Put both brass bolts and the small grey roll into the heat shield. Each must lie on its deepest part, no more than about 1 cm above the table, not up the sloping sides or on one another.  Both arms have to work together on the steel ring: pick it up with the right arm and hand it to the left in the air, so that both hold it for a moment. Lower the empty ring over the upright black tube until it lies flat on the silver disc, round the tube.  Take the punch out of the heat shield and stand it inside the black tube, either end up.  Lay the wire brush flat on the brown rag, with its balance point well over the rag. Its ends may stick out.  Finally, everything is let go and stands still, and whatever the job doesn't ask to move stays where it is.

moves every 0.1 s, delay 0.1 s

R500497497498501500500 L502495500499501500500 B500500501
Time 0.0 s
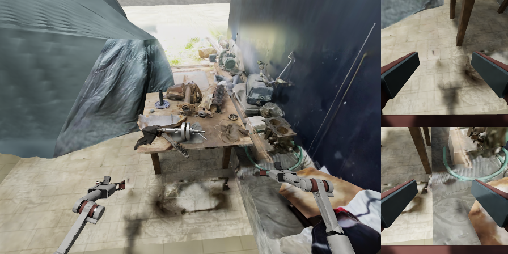C540 R600703399500570572600499500079e605656254 L400708387499567574600504498077e393657240 E500539

R503497491495502500500 L505489502499503500500
R504489485491502501489 L509478502497506501500
R504483479488503502489 L511469501495508501500
R505473474484505502479 L514455503495512502493
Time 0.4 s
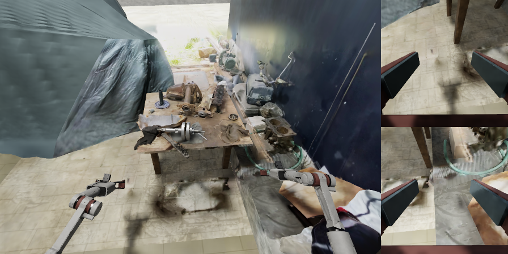C540 R599699394500577564600500499073e605655258 L402702386502571571599505491077e388656243 E500539

R505469467480506502486 L516448502493515503493
R504460465479507502476 L521441504492516503490
R504458462477507503484 L524438505492517503494
R503459466478507503477 L533442509492517503491
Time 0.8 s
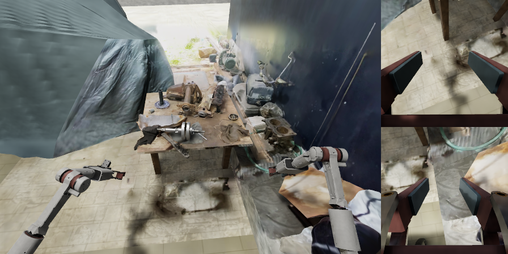C540 R600685378502593536600502491044e604650272 L410682385514580559595507469069e376650260 E500539

R502461470479506502486 L540448512492517503494
R498468478483505502484 L549460515492517503491
R496474486488505501492 L555470518492516503494
R495484493491503501492 L557478519492516503492
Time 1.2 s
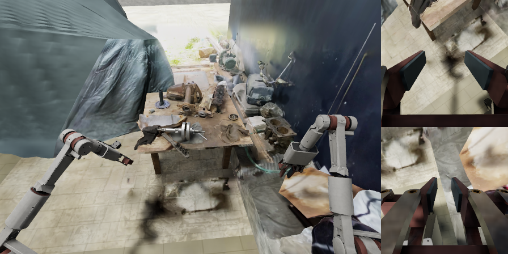C540 R599670367500600509599501483021e603641290 L426664389521588542583506445060e375638287 E500539

R494493499494502501500 L555486519492515503495
R497497501498502500500 L546490516494512502494
L539493513495510501500
R503503498 L527494508497506500500
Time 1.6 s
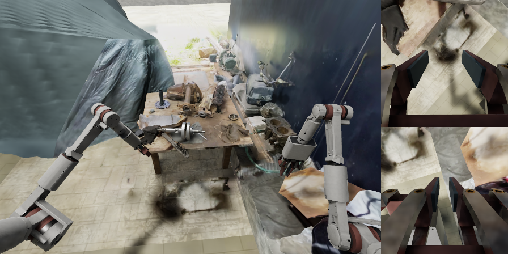C540 R597666366499600502598501481016e602637296 L447660395525593527570502428053e387627307 E500539

R503503499 L517494506498504500500
R502502499 L509497503
R502502498 L504497502
R502502498 L503498501
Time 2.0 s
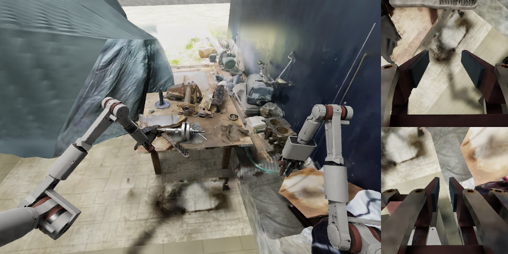C540 R597666366499600502598501481016e602638296 L452660397525594522566500425052e392623312 E500539

R502503498 L502498501
R502503498 L502498501
R502502499 L502498501
R503502499 L502498501
R503502498
R502503498
R502503498
R502502498
R502502499
R502503499
R502503498 B505500501
R503502498 B510500502
R503502498 B515500502
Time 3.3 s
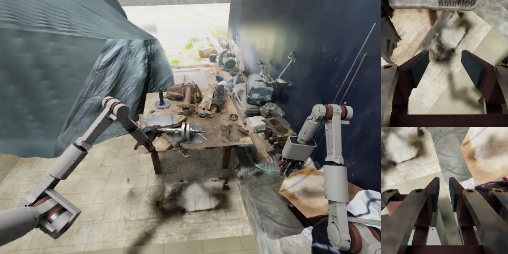C540 R597666366499600502598501481016e602638297 L453659397526594522566500425052e392622312 E500539

R502502499 B519500502
R502502499 B520500503
R502503498 B520500503
R502503498 B520500503
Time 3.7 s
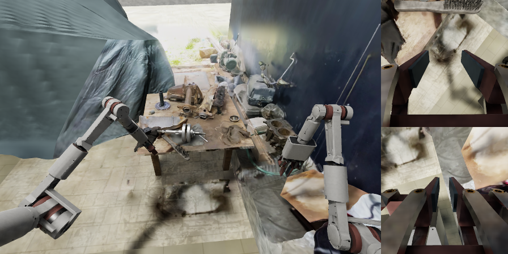C540 R597666366499600502598501481016e602638296 L453660397526594522566500425052e392623312 E500539

R502502498 B519500503
R502502498 B519500503
R502503499 B519500503
R502503499 B519500503
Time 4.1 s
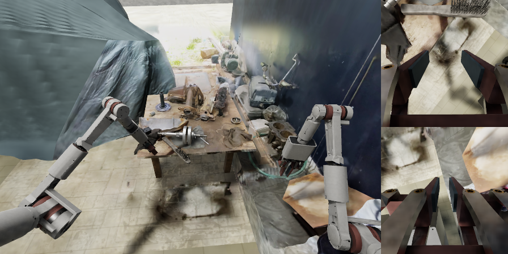C540 R597667365499600502598501482016e603639296 L453661395526594522566500425052e393624310 E500539

R503502498 B520501503
R503502498 B520501503
R502503498 B520501503
R502502498 B520501503
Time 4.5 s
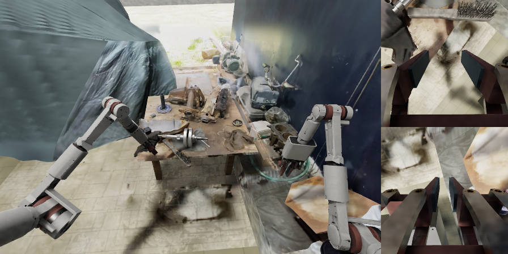C540 R599663366499600502598501482016e605635296 L454657395525594523567500425052e394620309 E500539

R502502498 B519501503
R502503499 B519501503
R502503499 B519501503
R502502498 B520501503
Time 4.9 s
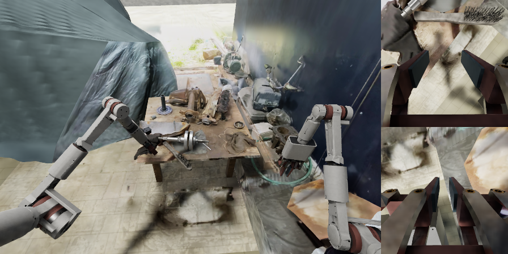C540 R597665367499600502598501482016e602637297 L453659396526594523566500425052e392622311 E500539

R503502498 B520501503
R503502499 B520501503
R502503498 B520501503
R502503498 B519501503
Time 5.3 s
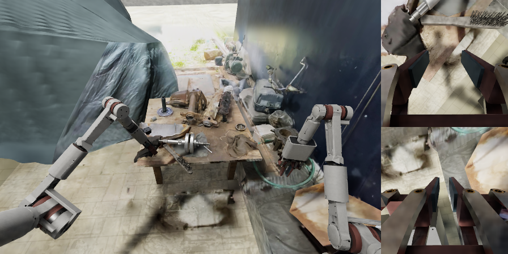C540 R593665368499600502598501480016e597637298 L449658400526594522565500424052e387621316 E500539

R502502498 B519501503
R502502498 B519501502
R502503499 B520501502
R502503499 B520501503
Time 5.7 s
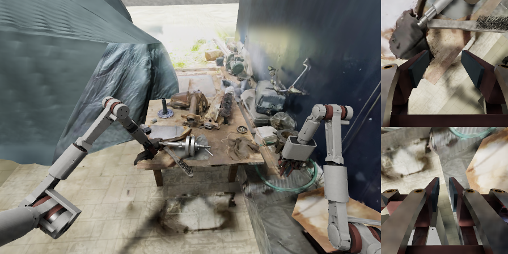C540 R595666367499600502598501481016e600638297 L451659398526594522566500425052e390622313 E500539

R502502498 B520501503
R503502498 B520501503
R503502498 B519501503
R502503498 B519501503
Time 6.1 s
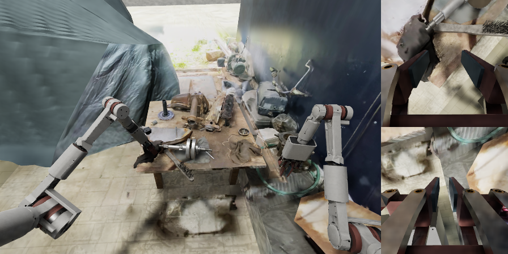C540 R596667367499600502598501481016e601638297 L452660398526594522566500425052e391623313 E500539

R502503499 B519502503
R502502499 B520502503
R502502498 B520502503
R502502498 B520501503
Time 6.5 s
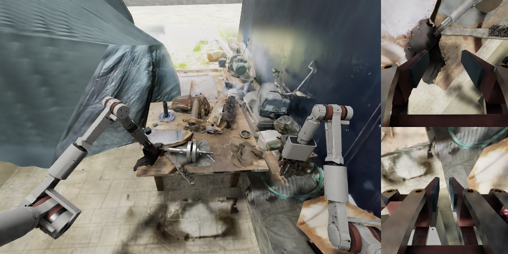C540 R592670364499600502598501481016e597641294 L448663395526594522566500425052e387626310 E500539

R503503498 B520501503
R502502499 B519501503
B519501503
B519501503
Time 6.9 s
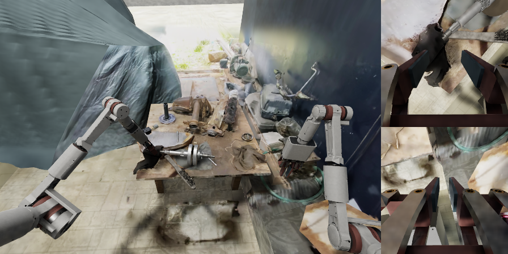C540 R596666367499600502598501481016e601638297 L452659397526594522566500425052e391622312 E500539

B520501503
B520501503
B520501503
B520501503
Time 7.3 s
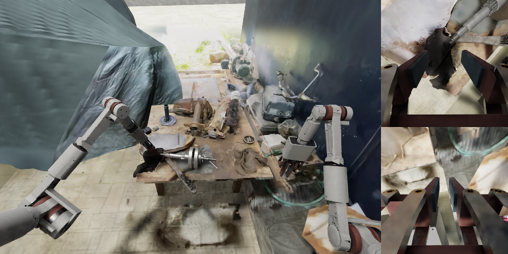C540 R597663367500600502598501482016e603635297 L453656397525594523566500425052e392619311 E500539

B520501503
B520501503
B520501503
B519501503
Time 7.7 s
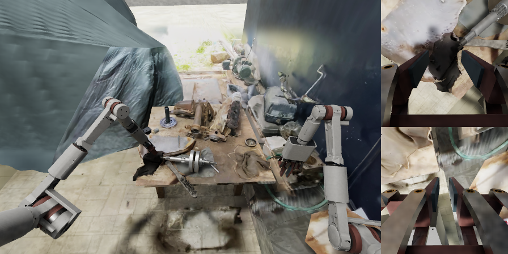C540 R601667365500600501598501480016e606639295 L457660396526594522566500425052e396623311 E500539

B519501502
B519501503
B519501503
B520501503
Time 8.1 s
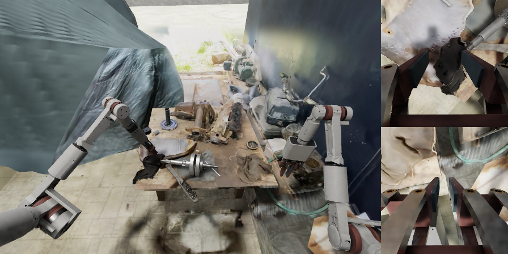C540 R597665365500600501598501480016e602636296 L453658397526594522565500424052e392621313 E500539

B520501503
B520501503
B520502503
B520502503
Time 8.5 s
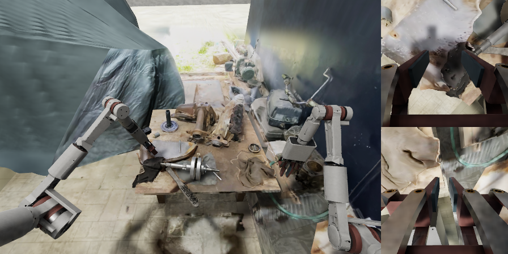C540 R595666367500600501598501480016e600638297 L451659398526594522566500425052e390622314 E500539

B520502503
B519501503
B519501503
B519501502
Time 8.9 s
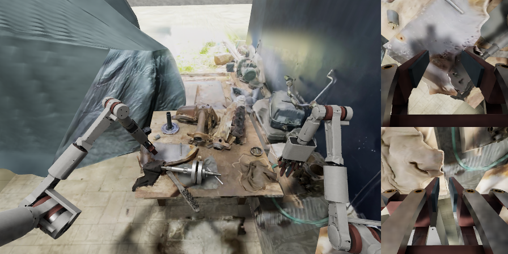C540 R599666367500600501598501480016e604638297 L455660398526594522566500425052e394623314 E500539

B520501503
B520501503
B520501503
B520501503
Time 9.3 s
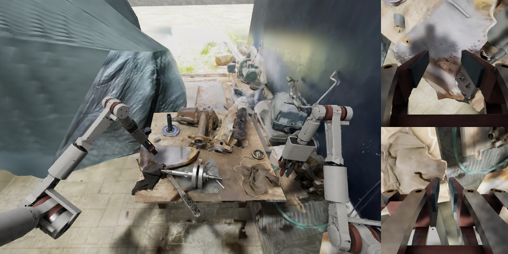C541 R596669366500600501598501481016e602640296 L452662396526594522566500425052e391625312 E500539

B520501503
B520501503
B520501503
B519501503
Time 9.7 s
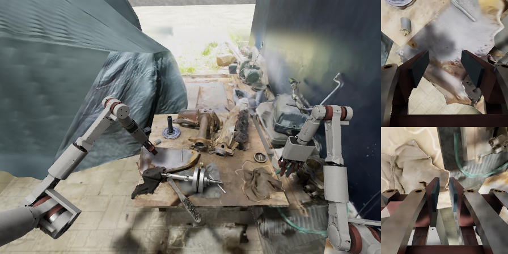C540 R596666365500600501598501480016e600638295 L452659397526594522565500424052e390622313 E500539

B519501503
B519501503
B519501503
B520501503
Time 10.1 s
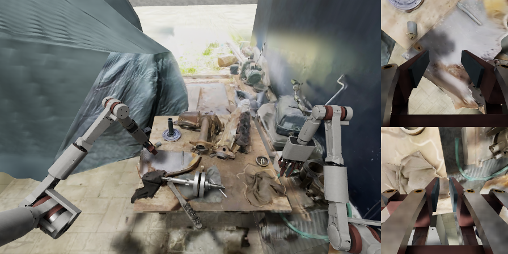C540 R594667362500600501598501481016e599639293 L450660393526594522566500425052e389623308 E500539

B520501503
B520501503
B520501503
B520501503
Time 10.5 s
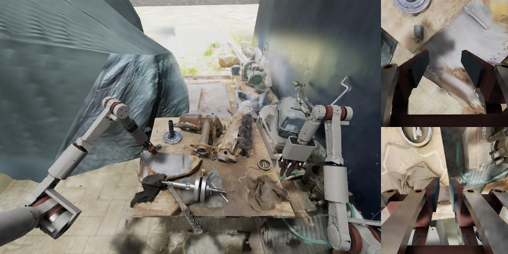C540 R597665365500600501598501481016e602636295 L452658396526594522566500425052e392621311 E500539

B520501503
B519501503
B519501502
B519501503
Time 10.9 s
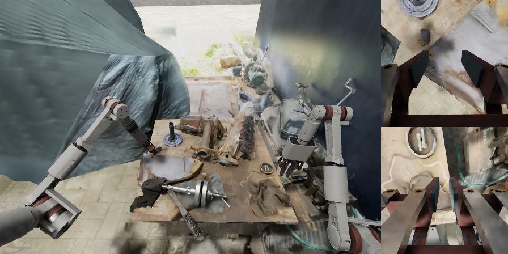C539 R598659364500600501598501480016e603631295 L454652396526594522566500424052e393615311 E500539

B520501503
B520501503
B520501503
B520501503
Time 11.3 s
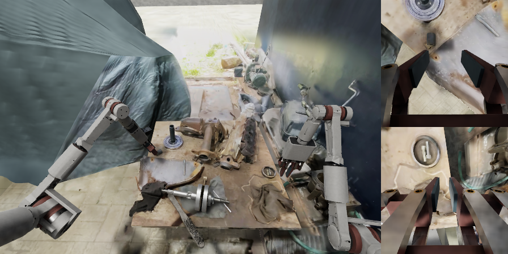C540 R598669365500600501598501478016e602641295 L455662399526594522564500423052e392625316 E500539

B520501503
B519501503
B519501503
B519502503
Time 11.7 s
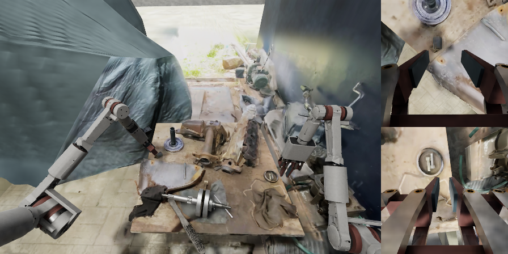C540 R595663367500600501598501481016e600635297 L450656397526594522566500425052e390619312 E500539

B520502503
B515501502
B510501501
B505501501
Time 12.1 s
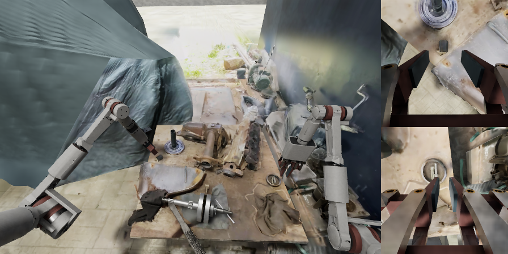C540 R598666368500600501598501481016e603638298 L454660399526594522566500425052e393623313 E500539

hold
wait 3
R500502500 L501503500
R500505501 L501505501
R502511501 L503511502
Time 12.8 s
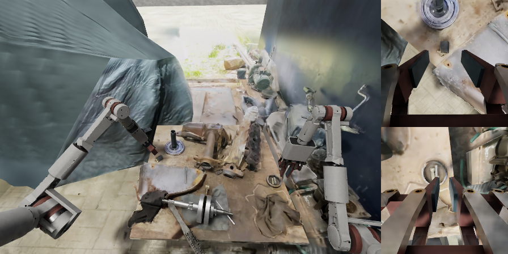C540 R598667367500600501598501481016e603638297 L454660398526594522566500425052e393623313 E500539

R503515501499501500500 L504515503
R503518500 L505521505
R502518500 L507526505
R501515500 L507528505
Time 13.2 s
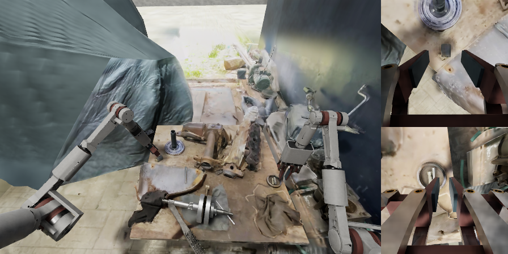C540 R599673368500600501598500480016e603640295 L456666401526594523566500425052e394624313 E500539

R501511499 L507527505
R500508499 L506523504
R500506500 L505518503
R500503500 L503512502
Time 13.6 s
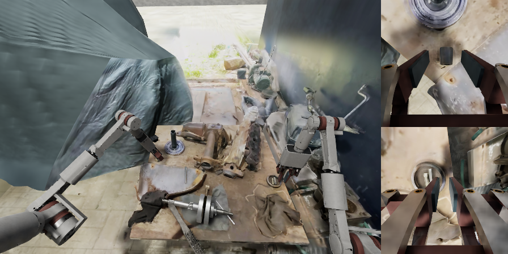C540 R599678368500600501598500480016e603641293 L458677403526594523566500425052e397626311 E500539

L502508501
L501504501
hold
hold
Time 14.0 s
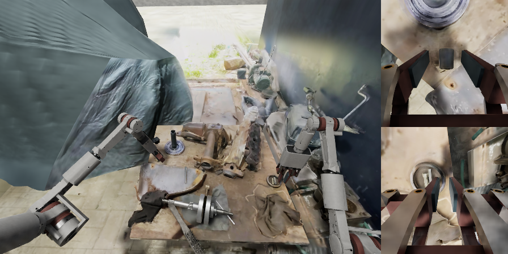C540 R599678368500600500598500480016e603641293 L459680404526594523566500425052e398626311 E500539

hold
R500502501 L500502498501500501488
R500505501 L500504497501500501488
R500507500 L501503498500500500460
R500507500 L500501499500500499460
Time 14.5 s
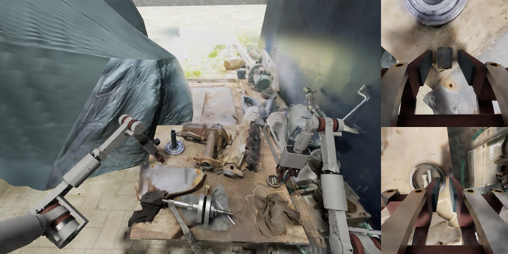C540 R599680368500600501598500480016e603642293 L459681403525594523566501425035e398627310 E500539

R499507500 L500500500500500500471
R500506500 L499500500500500500477
R500503499 L500499500500500500477
L500500500500499500477
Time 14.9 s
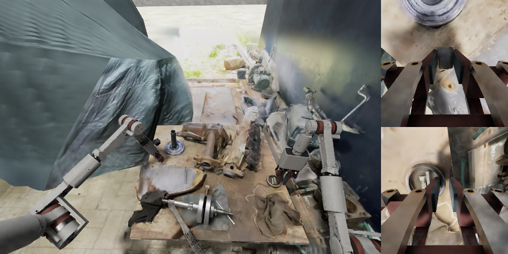C540 R600682368500600501598500480016e603642292 L460681403525594524566501424024e398627310 E500539

hold
hold
R500500500500500500485 L499497500
R500500500500500500485 L499493500
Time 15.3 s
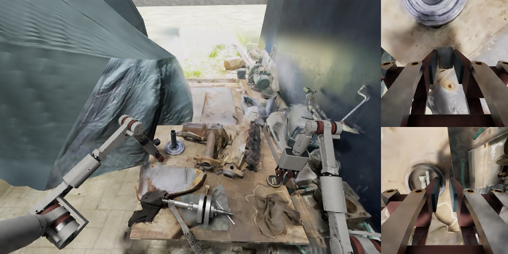C540 R600682368500600501598500480011e603642292 L460681403525594524566501425024e398627310 E500539

R500500500500500500494 L500486497
R500500500500500500494 L501481493
R500500500500500500494 L503484481
L504489470
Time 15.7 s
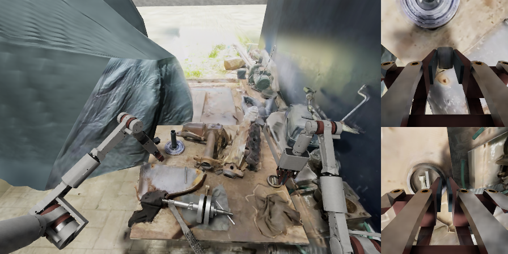C540 R600682368500600501598500480007e603642292 L461675400526594524566501425024e398628309 E500539

R500494501 L505495463
R500489500 L504500459
R500477501 L504507464
R500467501 L503513472
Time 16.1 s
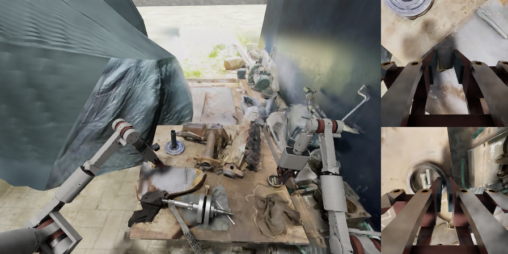C540 R599679368500600500598500480007e603641293 L463673385526593524566501425024e396635302 E500539

R496457502501498500494 L502515483
R492451502501495500494 L501515492
R479453504501491500494 L500512497
R468459504500488500494 L500509499
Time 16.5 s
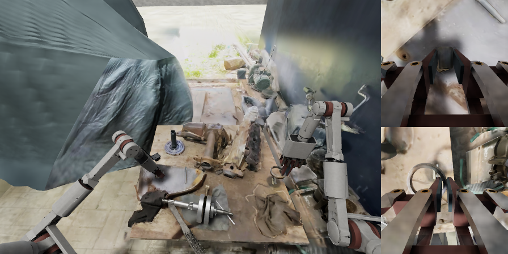C540 R596662368500600500599500484007e602636301 L464679378526594523566500425024e394639296 E500539

R456470503500485500494 L500504500500500500519
R451481504501484500494 L499501500500500500519
R447488503501483500494 L500500500500501500517
R447492502500482500494 L500500500500500500505
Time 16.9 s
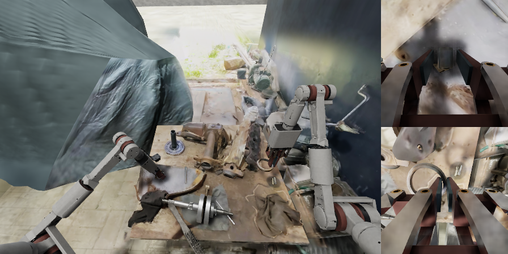C540 R578650369500600500600500506007e594629308 L464680378526594524566501425038e394640296 E500539

R446493502500482500494 L500494500
R446492502501483500494 L500489500
R446492502500483500494 L502477500
R446492502500483500494 L504468499501501499500
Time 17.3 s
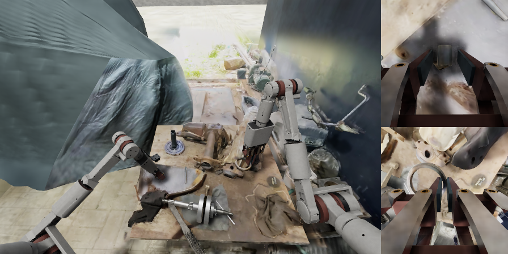C540 R555647369500600500595500532007e582625312 L463678377525594523566500425040e394639296 E500539

R447492502500486500494 L515458496506502493508
R448492502500487500494 L523452492509503488508
R456493501500490500494 L534456485512505483517
R463495501500494500494 L544460481515505480514
